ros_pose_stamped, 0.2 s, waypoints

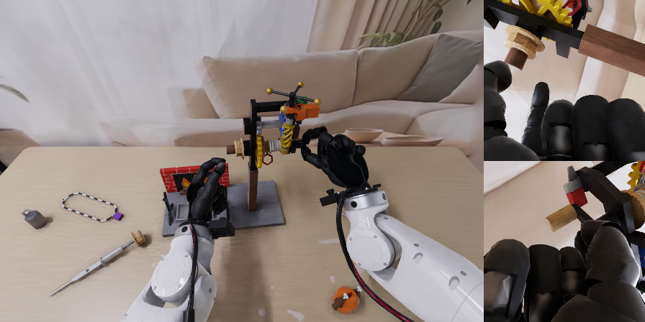R 580 -140 250, 42 91 0, -79 36 -49, 0, tips 1 -148 192, 15 -149 190, -4 -123 119, -5 -129 104, 21 -117 97. L 544 36 217, 54 -41 73, 83 10 -55, 33, tips -20 137 204, 2 172 195, -4 127 108, 4 136 94, 15 128 80. Camera 161 -10 622, 70 1 -72, 0 -100 -1
right_pose: {position: {x: 0.5797, y: -0.1402, z: 0.2499}, orientation: {x: -0.521, y: 0.478, z: 0.217, w: 0.673}}
right_gripper: {position: 0.0000}
right_thumb: {thumb_x: 0.0012, thumb_y: -0.1477, thumb_z: 0.1923}
right_index: {index_x: 0.0145, index_y: -0.1494, index_z: 0.1905}
right_middle: {middle_x: -0.0038, middle_y: -0.1235, middle_z: 0.1195}
right_ring: {ring_x: -0.0046, ring_y: -0.1286, ring_z: 0.1038}
right_little: {little_x: 0.0206, little_y: -0.1174, little_z: 0.0966}
left_pose: {position: {x: 0.5444, y: 0.0363, z: 0.2175}, orientation: {x: -0.054, y: 0.362, z: -0.668, w: 0.648}}
left_gripper: {position: 0.0333}
left_thumb: {thumb_x: -0.0197, thumb_y: 0.1366, thumb_z: 0.2037}
left_index: {index_x: 0.0017, index_y: 0.1721, index_z: 0.1946}
left_middle: {middle_x: -0.0039, middle_y: 0.1273, middle_z: 0.1075}
left_ring: {ring_x: 0.0044, ring_y: 0.1359, ring_z: 0.0940}
left_little: {little_x: 0.0148, little_y: 0.1279, little_z: 0.0802}

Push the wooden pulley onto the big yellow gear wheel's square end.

right_pose: {position: {x: 0.5803, y: -0.1427, z: 0.2497}, orientation: {x: -0.520, y: 0.479, z: 0.216, w: 0.673}}
right_thumb: {thumb_x: 0.0013, thumb_y: -0.1476, thumb_z: 0.1924}
right_ring: {ring_x: -0.0048, ring_y: -0.1287, ring_z: 0.1038}
right_little: {little_x: 0.0205, little_y: -0.1175, little_z: 0.0965}
left_pose: {position: {x: 0.5442, y: 0.0382, z: 0.2176}, orientation: {x: -0.051, y: 0.364, z: -0.667, w: 0.648}}
left_gripper: {position: 0.0360}
left_thumb: {thumb_x: -0.0189, thumb_y: 0.1373, thumb_z: 0.2035}
left_index: {index_x: 0.0023, index_y: 0.1713, index_z: 0.1942}
